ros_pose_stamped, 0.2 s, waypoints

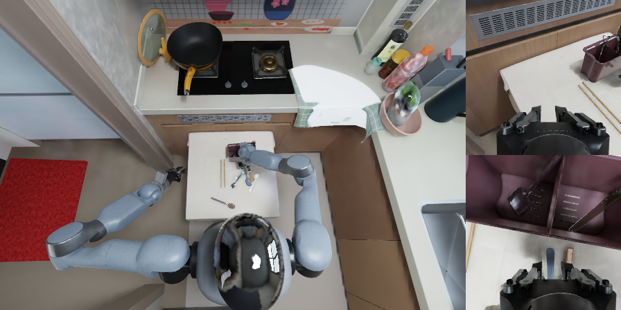R 490 -71 21, 0 -1 -100, 23 -97 1, 29. L 437 300 215, 62 -35 -71, -49 -87 0, 23. Camera 64 31 1416, 35 -2 -94, -3 -100 1
right_pose: {position: {x: 0.4903, y: -0.0709, z: 0.0214}, orientation: {x: 0.993, y: 0.116, z: 0.001, w: 0.003}}
right_gripper: {position: 0.0290}
left_pose: {position: {x: 0.4370, y: 0.3004, z: 0.2147}, orientation: {x: 0.893, y: -0.236, z: 0.371, w: 0.098}}
left_gripper: {position: 0.0227}

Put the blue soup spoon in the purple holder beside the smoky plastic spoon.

right_pose: {position: {x: 0.4894, y: -0.0710, z: 0.0165}, orientation: {x: 0.993, y: 0.117, z: 0.000, w: 0.002}}
right_gripper: {position: 0.0000}
left_pose: {position: {x: 0.4375, y: 0.2999, z: 0.2139}, orientation: {x: 0.894, y: -0.228, z: 0.373, w: 0.095}}
left_gripper: {position: 0.0236}
